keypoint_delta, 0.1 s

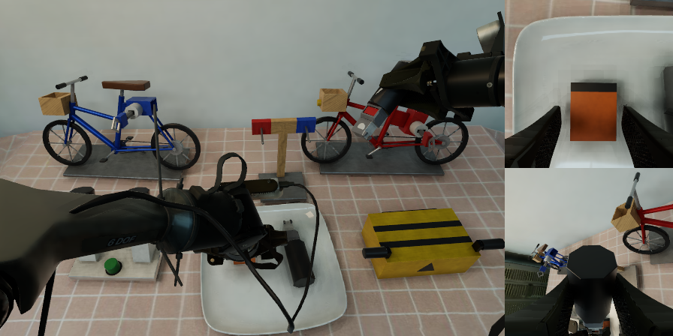R 204 260 411, -62 46 63, 66 75 9, 36. L -28 507 295, -2 93 37, 100 0 7, 57. Camera 541, -2 72 70, 100 2 0

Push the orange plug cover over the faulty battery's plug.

R500500500523527503477473497 L501508501496499501505498503
